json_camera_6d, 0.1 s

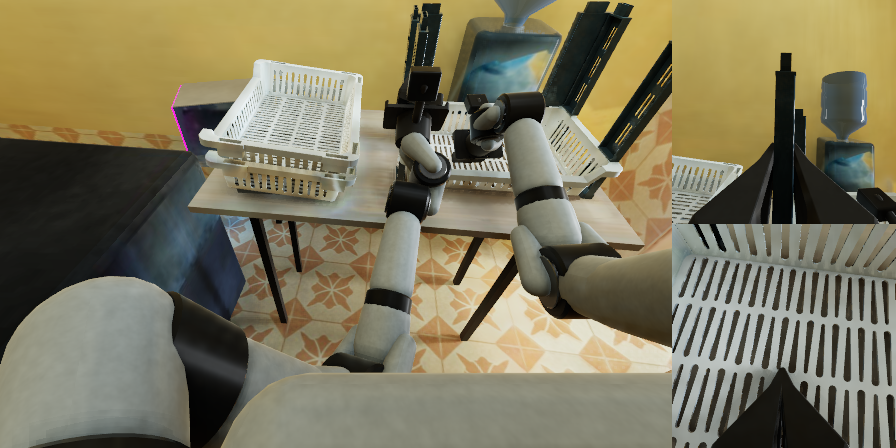R 310 -169 734, 2 5 100, 100 -3 -2, 0. L 142 -264 526, 11 -97 22, 99 8 -12, 14. Base. Camera 429, -1 -70 -71
{"right": {"position": [0.310, -0.169, 0.734], "rotation": [-0.024, -0.998, 0.055, 1.000, -0.025, -0.017], "gripper": 0.000}, "left": {"position": [0.142, -0.264, 0.526], "rotation": [-0.095, -0.235, -0.967, 0.990, 0.083, -0.118], "gripper": 0.014}, "base": [0.000, 0.000, 0.000]}

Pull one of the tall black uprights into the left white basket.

{"right": {"position": [0.310, -0.161, 0.737], "rotation": [-0.027, -0.996, 0.084, 0.999, -0.028, -0.015], "gripper": 0.000}, "left": {"position": [0.142, -0.288, 0.504], "rotation": [-0.098, -0.234, -0.967, 0.989, 0.082, -0.120], "gripper": 0.000}, "base": [0.000, 0.000, 0.000]}
